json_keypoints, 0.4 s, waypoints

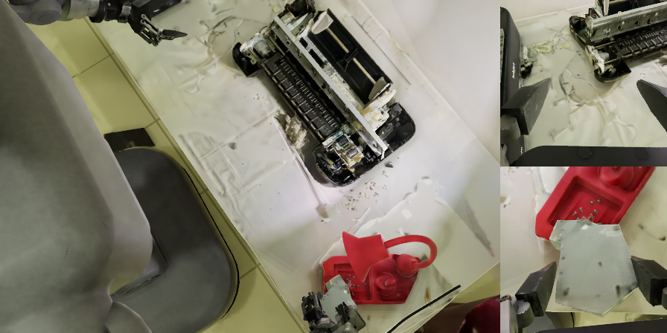R 283 -357 71, 42 15 -90, 21 -98 -6, 75. L 298 337 185, 79 -21 -58, -26 -96 -2, 88. Camera 168 -204 1103, 10 19 -98, 87 -49 0
{"right": {"points": [233.1, -374.7, 178.9, 273.5, -310.5, 74.5, 293.5, -402.7, 68.4]}, "left": {"points": [203.9, 361.7, 255.1, 284.1, 284.8, 184.4, 312.5, 389.2, 186.1]}}

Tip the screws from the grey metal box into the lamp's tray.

{"right": {"points": [236.3, -373.5, 181.0, 280.8, -329.7, 75.2, 292.1, -381.4, 71.8]}}
